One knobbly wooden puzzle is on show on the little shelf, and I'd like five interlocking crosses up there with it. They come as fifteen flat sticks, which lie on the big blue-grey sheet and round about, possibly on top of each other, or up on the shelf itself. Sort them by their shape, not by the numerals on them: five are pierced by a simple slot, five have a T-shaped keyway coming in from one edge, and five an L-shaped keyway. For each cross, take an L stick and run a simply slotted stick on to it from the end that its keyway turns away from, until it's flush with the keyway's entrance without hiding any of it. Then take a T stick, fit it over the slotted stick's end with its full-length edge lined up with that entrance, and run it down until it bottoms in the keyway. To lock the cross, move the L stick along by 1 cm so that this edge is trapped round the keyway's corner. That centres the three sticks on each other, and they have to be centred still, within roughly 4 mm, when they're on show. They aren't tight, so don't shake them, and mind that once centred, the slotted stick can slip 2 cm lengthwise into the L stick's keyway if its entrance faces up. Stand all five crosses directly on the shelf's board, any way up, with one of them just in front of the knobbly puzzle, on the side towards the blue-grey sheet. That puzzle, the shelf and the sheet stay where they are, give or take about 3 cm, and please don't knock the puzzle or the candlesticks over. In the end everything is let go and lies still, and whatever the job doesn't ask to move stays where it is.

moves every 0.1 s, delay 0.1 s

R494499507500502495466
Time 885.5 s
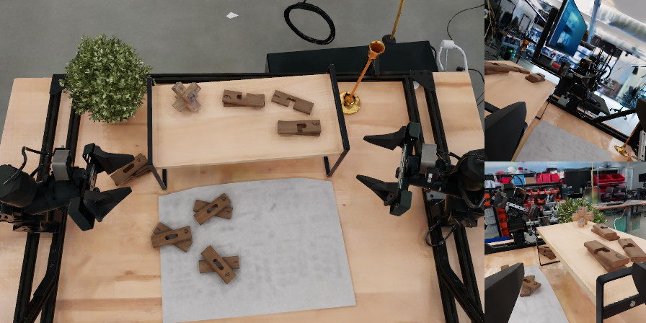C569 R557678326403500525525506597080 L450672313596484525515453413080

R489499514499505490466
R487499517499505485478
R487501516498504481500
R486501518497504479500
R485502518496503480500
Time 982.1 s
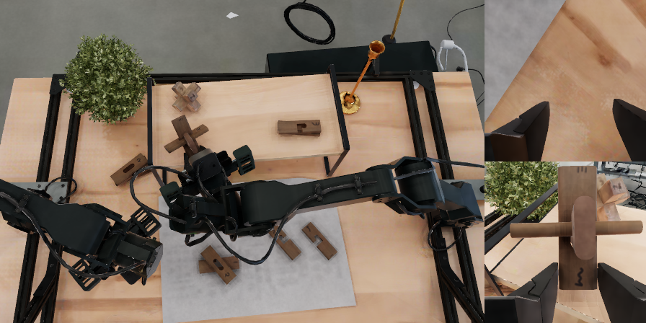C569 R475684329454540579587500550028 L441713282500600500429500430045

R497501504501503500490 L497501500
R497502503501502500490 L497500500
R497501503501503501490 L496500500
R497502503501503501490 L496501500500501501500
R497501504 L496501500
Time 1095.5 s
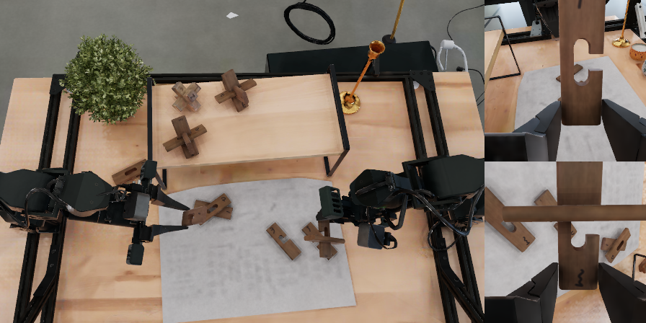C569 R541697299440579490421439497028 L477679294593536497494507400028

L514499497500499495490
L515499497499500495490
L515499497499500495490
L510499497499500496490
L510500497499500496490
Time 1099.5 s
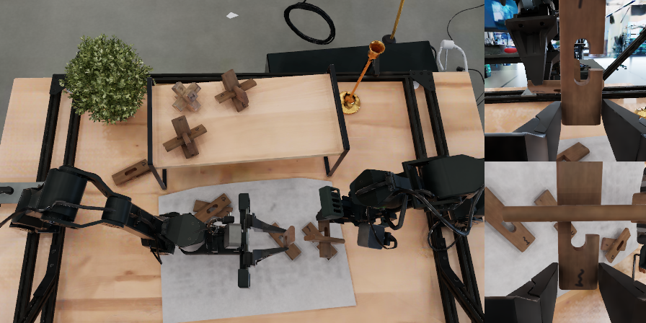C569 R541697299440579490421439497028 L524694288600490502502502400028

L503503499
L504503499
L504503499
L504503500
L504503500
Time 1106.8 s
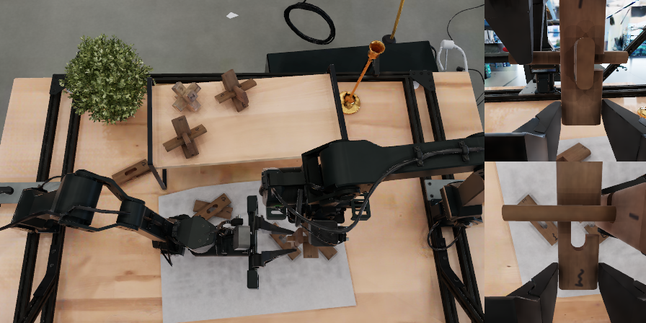C569 R533690298498600490400498497028 L528698288599490502502502400028

L505500500
L505500500
L504500500
L504500500
L505500500
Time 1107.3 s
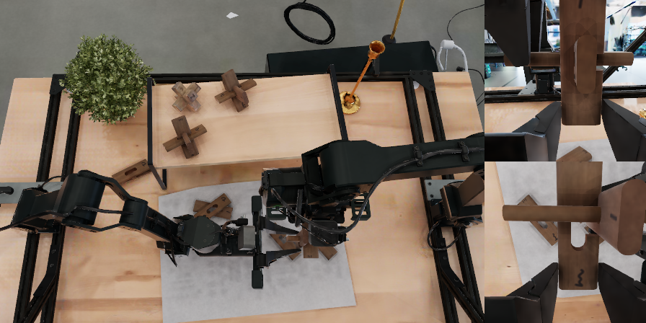C569 R533691298498600490400498497028 L530698288599490502502502400028

L505500499
L504500500
L504501500
L505500500
L505500500
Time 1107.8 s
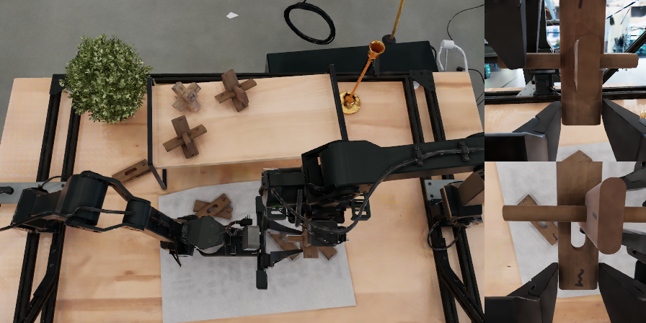C569 R533691298498600491400498497028 L533698288599489502502502400028

L504501500
L503500500
L503500500
L504500499
L502501500
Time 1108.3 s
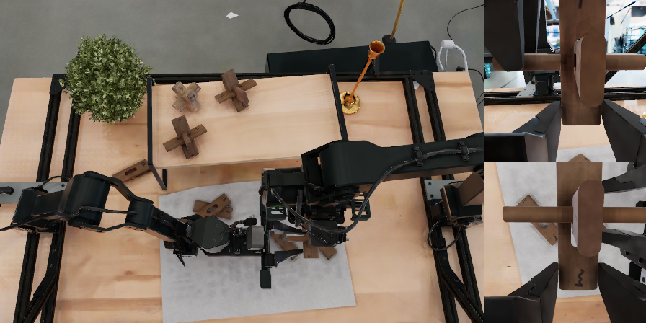C569 R533691298499600491400498497028 L534698288599490502502502400028

hold
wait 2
R499501498
R499500496
R499500495
R499500494
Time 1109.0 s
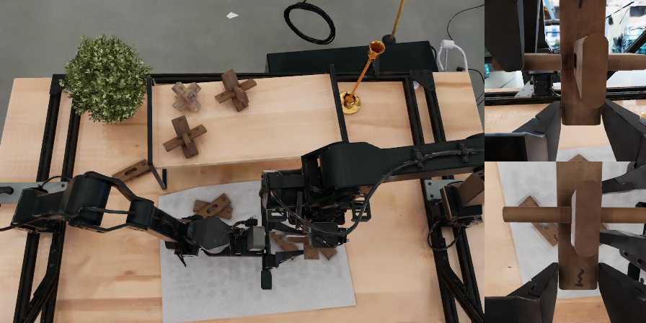C569 R533691297499600491400499497028 L535698287599490501501502400028

R499500494
R499500494
R499500497
R499499498
L500500500500500499519
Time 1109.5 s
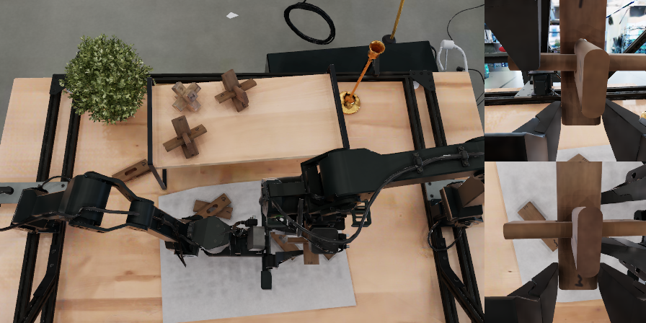C569 R533691295499600491400499497028 L535698287599490501501502400028

L500499500500500499519
L501500500500500500516
hold
hold
hold
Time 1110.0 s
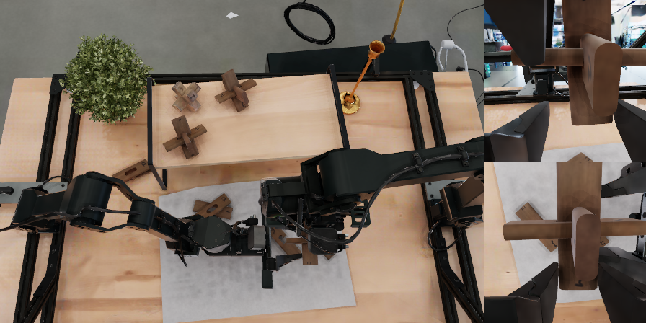C569 R533691294498600491400498497028 L535699288599490502502502400045

hold
L494501500
L488501501
L485502500
L485502500
L485502500
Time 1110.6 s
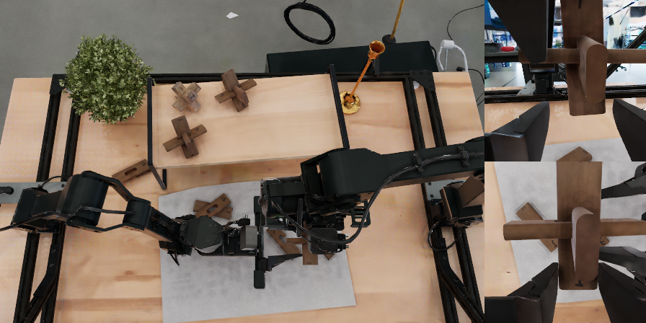C569 R533691294498600491400498497028 L531698288599489502502502400045

L485503500
L485503500
L485502500
L489502500
R500498505498506500490 L489501499501500503500
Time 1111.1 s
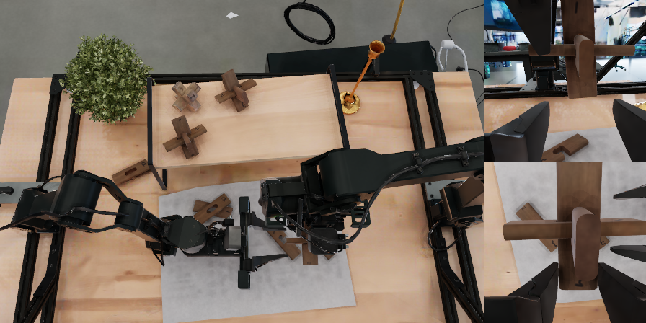C569 R533691294498600491400498497028 L523699287599489502502502400045

R500495510495511500490 L487501497501501506500
R500495511494511500490 L487501497501501506500
R500496510494513501490 L487502497502502508500
R500496509494517501490 L486502498503502511500
R500496509493520501490 L486501499502502512500
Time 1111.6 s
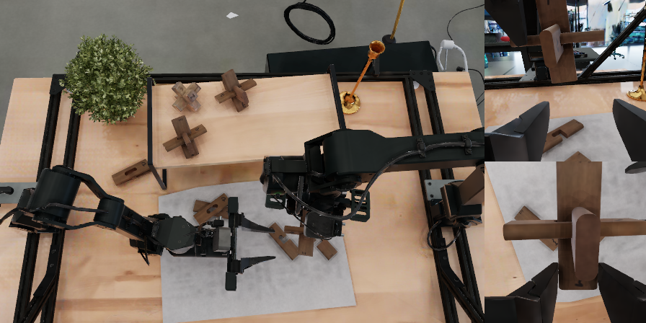C569 R532689299496599483401498516028 L517699286600499500500504400045

R499496508492520500490 L487502498502502512500
R499496509492519500490 L488502498501501512500
R499496509492519501490 L488502499500501512500
R499496510493519502490 L488503499499501512500
R499496510493519502490 L488502500499501512500
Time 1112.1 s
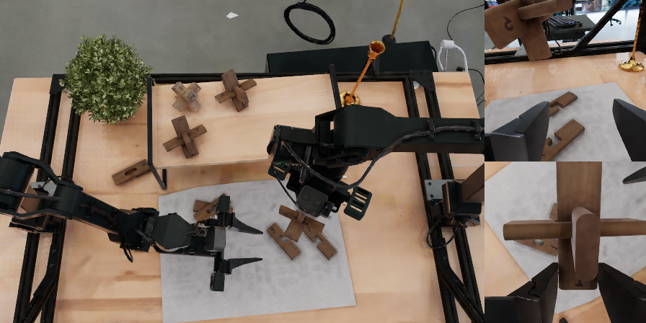C569 R532687304487596474413502549028 L511699285598520498497505400045

R499497511493519502490 L487502499498501513500
R499497511493519502490 L487501499498500512500
R498496511493519503490 L488501500498500512500
R498496511493519504490 L488501500498500512500
R498496511494519505490 L487501500498499512500
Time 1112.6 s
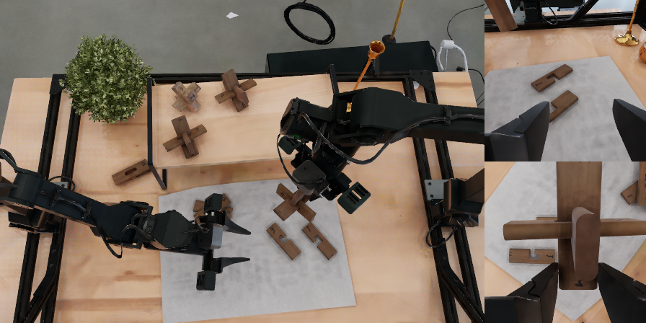C569 R531685309474592470434506575028 L505700285592540496496500400045

R498496512495519506490 L487501500498499512500
R498497512496519506490 L487501501498499512500
R498497513497519506490 L487501501498498512500
R498497513498519506490 L487501501498498512500
R498497513498519507490 L487500501498498512500
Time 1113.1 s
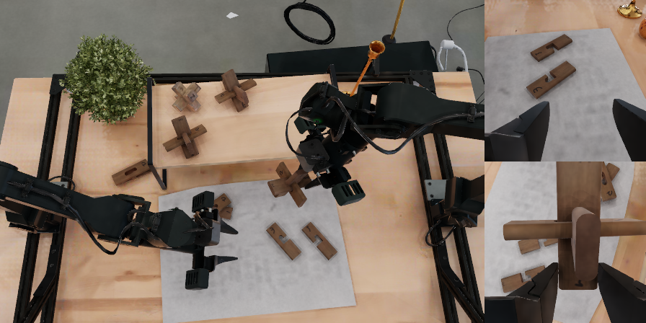C569 R530684315456586475462507592028 L498700285582558496499495400045

R498498513498520507490 L487500502498498511500
R498497514499520507490 L486501501498498511500
R498497514500520507490 L486501501498497512500
R498497514500519507490 L486501502498497512500
R498498514501519507490 L486500503498496511500
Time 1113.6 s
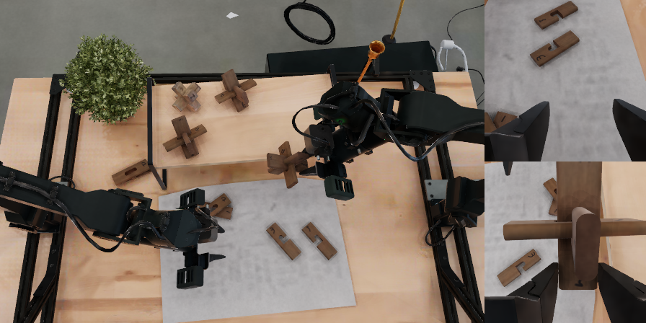C569 R528682322440580492495506600028 L492700286569573498505492401045

R498498515501519507490 L486500502498496511500
R498498515502520506490 L487500503498496511500
R498498515502520506490 L487500503498496511500
R499498514502519506490 L486501503498495511500
R499499515503519507490 L486501503498495511500
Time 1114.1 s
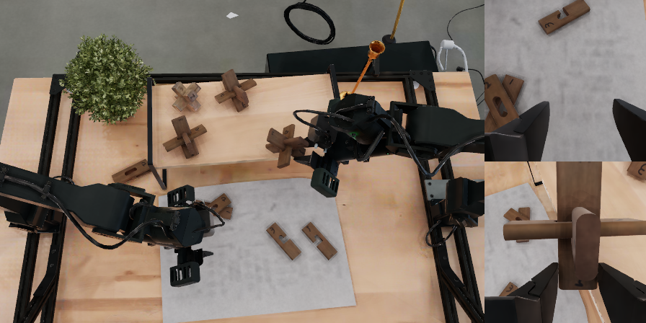C569 R527681329433572516528504596028 L485700287554584499514489402045

R499499515503519506490 L486501504498495511500
R499499515504520506490 L486501504498495511500
R499499515504520506490 L486501503498494511500
R499501515505520505490 L486501503498494511500
R499500515504520504490 L486501504499494511500
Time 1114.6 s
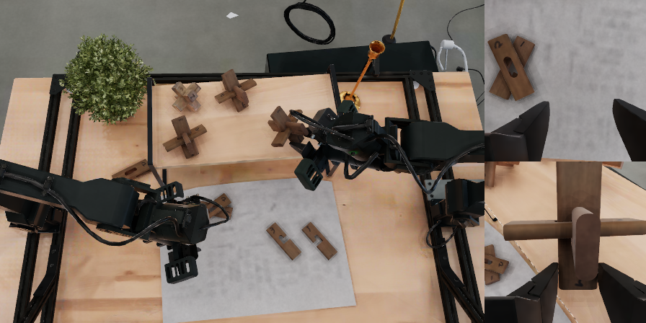C569 R526681337436563543558503582028 L478700289538593500526489404045

R499500515504520503490 L487500504499494510500
R499501515504520503490 L488500505499493510500
R500502516503520502490 L488501505499493510500
R500501510501512501490 L492501503499496506500
R500500509501511500490 L493501502499496505500
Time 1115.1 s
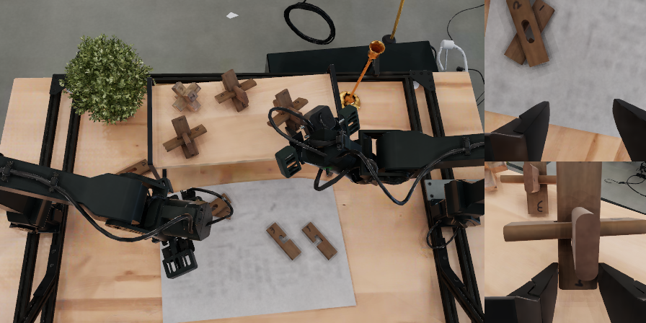C569 R525681344451557566581502558028 L472700291522598501538493408045

R500501510501513500490 L492500503499495506500
R500501509500513500490 L492500503500495506500
R500501508500512500490 L493501503500495505500
R500501509500512500490 L494500502499495505500
R500502509500512500490 L493501503499495506500
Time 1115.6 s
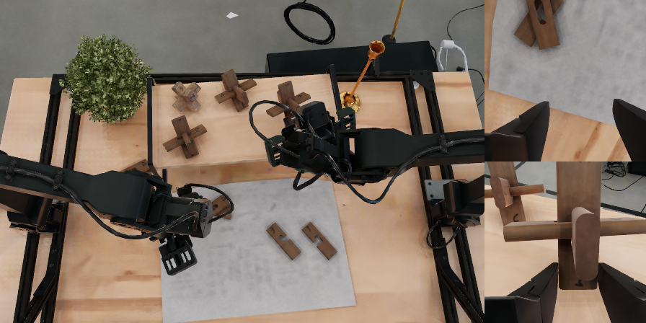C569 R525682348466556575591500541028 L468700292513599501545495411045

R500501506500509500490 L495500502500497504500
R499501505500508500490 L496500502500497503500
R500501506500508500490 L497500502500497503500
R500502506500508500490 L496501502500497504500
R500502505501507499490 L496501501500497504500
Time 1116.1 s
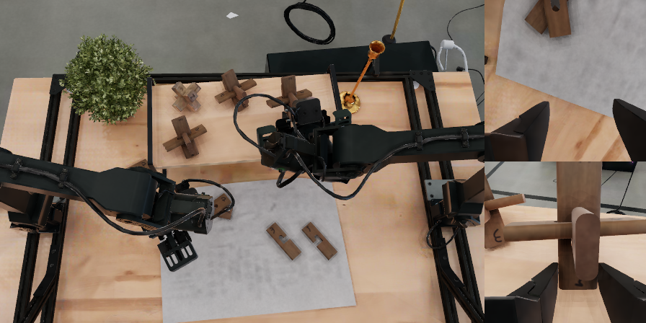C569 R525683351479556580597501525028 L466700293506600501551498414045

R500501505501507500490 L496500501500497503500
R500501503500505500490 L497500501499498502500
R500501503500504500490 L498501501499498502500
R500501504500505500490 L497501501500498502500
R500501505500506500490 L497500502500497502500
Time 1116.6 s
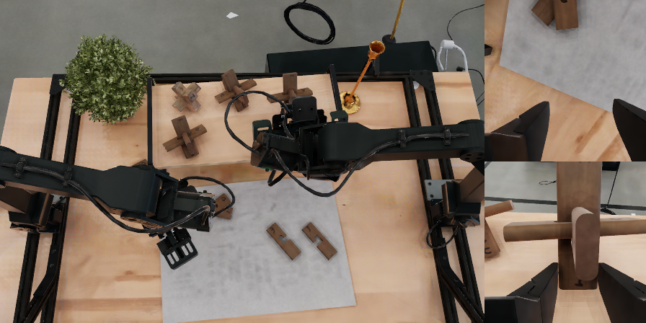C569 R525683353487556582599500516028 L464700293502600501554499416045

R500501505500505500490 L497500502500497502500
R500502505500505500490 L497500502500498502500
R500502505500505500490 L496501501500498503500
R500501505500505500490 L497501501500498503500
R500501504500505500490 L497501502500497502500
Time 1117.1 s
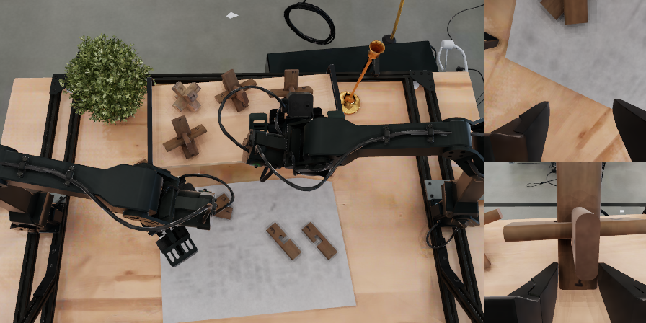C569 R524684356494556583600501506028 L463700294499600501558502418045

R500501503500503500490 L498500501
hold
hold
hold
R500501502500501500490 L499501500
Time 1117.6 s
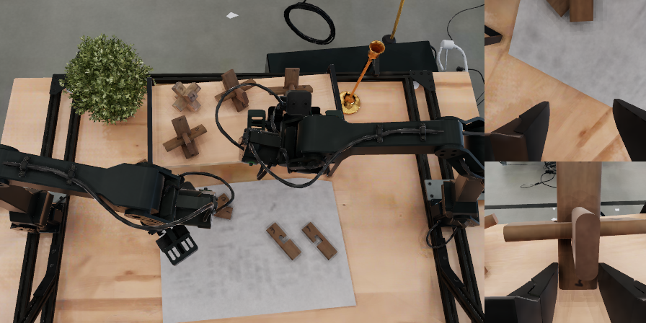C569 R524684357497556583600501503028 L462700295497600501560503420045

R500501503 L498501501
R499502504500502500490 L498500502
R500502504 L498500502499499500500
R500502504500502500490 L498501501
R500502504500502499490 L497501501
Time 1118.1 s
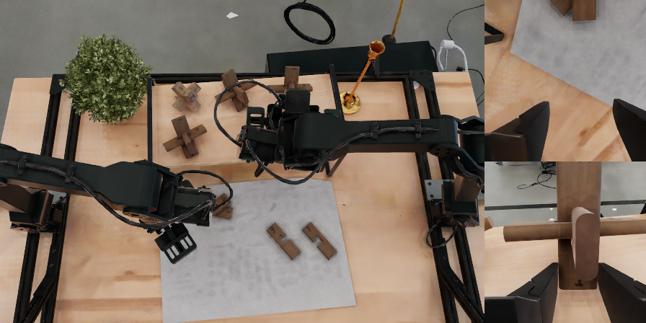C569 R524685358499556583600500500028 L461700295497600500561502420045

R499502505500502499490 L498501502500499500500
R500502505500502500490 L498500502
R500502505500502501490 L498500502
R499502504500502500490 L498500501500499499500
R499501503
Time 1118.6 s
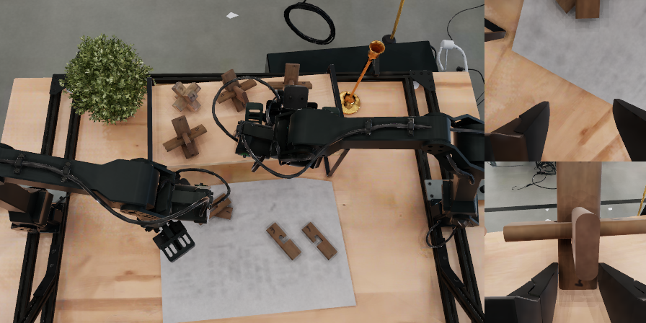C569 R524686361503555583600500497028 L460700296497600500561501421045

hold
hold
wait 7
R500502500
R500504499
R500503500
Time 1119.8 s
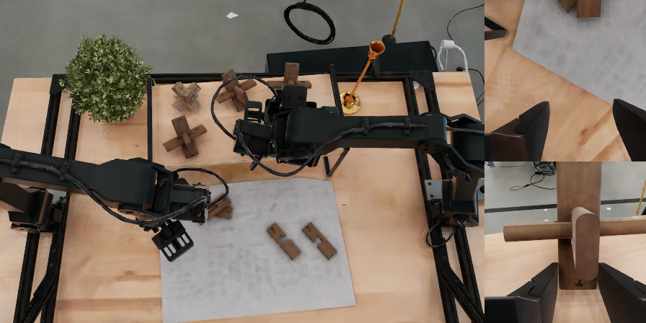C569 R524687361504555583600500496028 L460700296498600500562501421045

R500503500
R500504500
R500505500
R500504500
R500504500
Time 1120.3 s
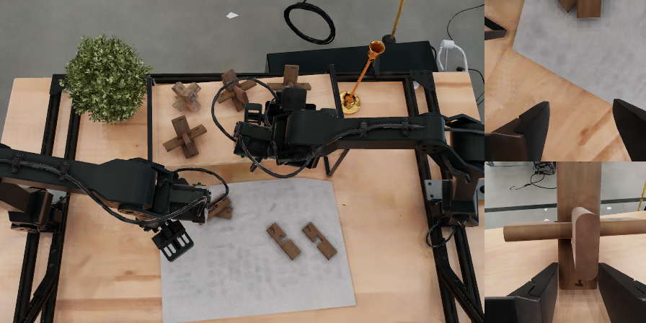C569 R524689361503555583600500496028 L460700296498600500562501421045

R500504500
R500504500
R500500500
R500500500
hold
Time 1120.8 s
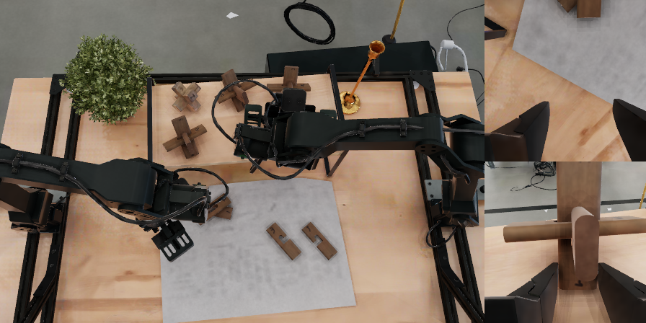C569 R524690361503555584600500496028 L460700296498600500562501421045

hold
hold
R500500500500500500516
R500500500500500500516
R500500500500500500514
R500500500
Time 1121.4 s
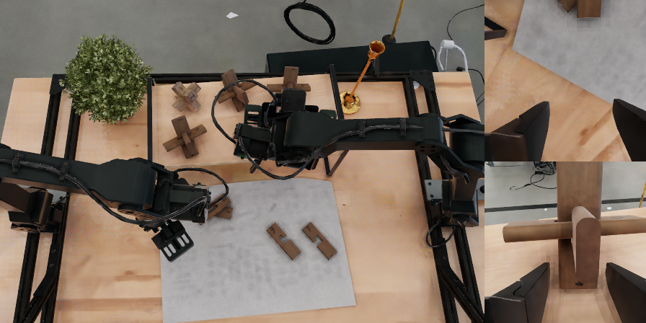C569 R524690361503555583600500496041 L460700296498600500562501421045

hold
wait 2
R499497494
R499492488
R498480475
R498471466
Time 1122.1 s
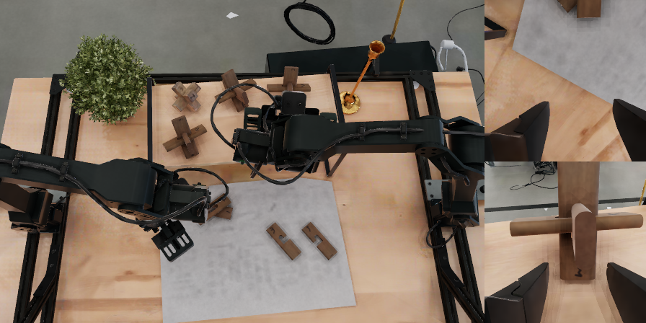C569 R524688358503555583600500496042 L460700296498600500562501421045

R496475468500494495500
R495484476500488491500
R496492484499486486500
R497495487499486485500
R498497490498487485500
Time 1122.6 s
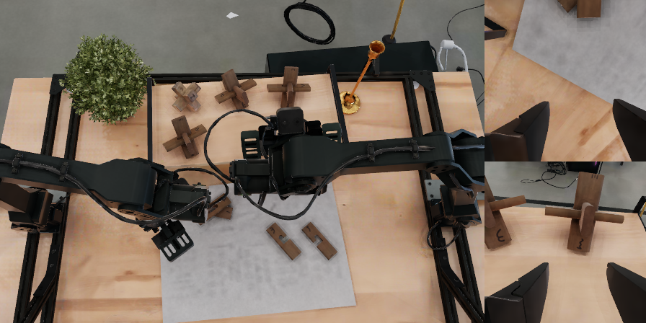C569 R522679345498555583599487511042 L460700296498600500562501421045

R499499491497487484500
R498499490497487484500
R498500490496487484500
R499501490496487484500
R499502491495487484500
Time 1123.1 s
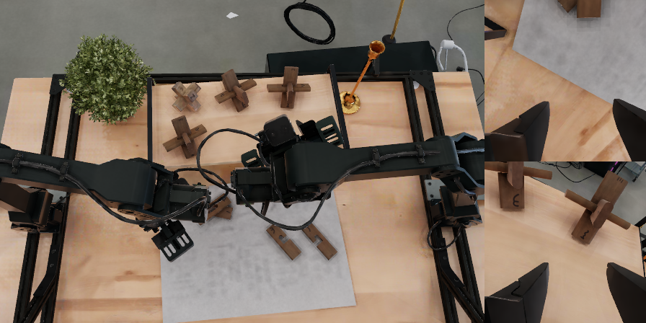C569 R522678340496560580586462533042 L460700296498600500562501421045

R499502491495487485500
R499502490495486485500
R499502490495486485500
R499502490495486486500
R499503491496486486500
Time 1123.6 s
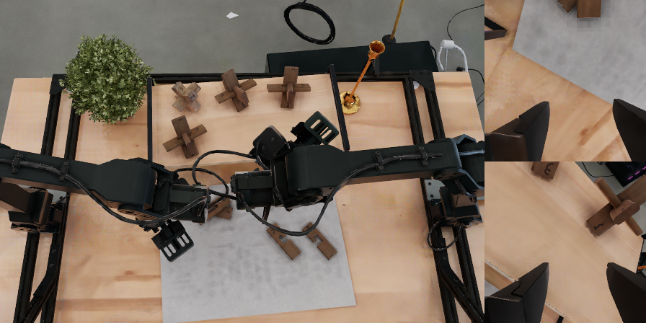C569 R521679335495568574563445555042 L460700296498600500562501421045

R499505490496485486500
R499504490495485486500
R500506490495485486500
R499505491496485487500
R499506491496484487500
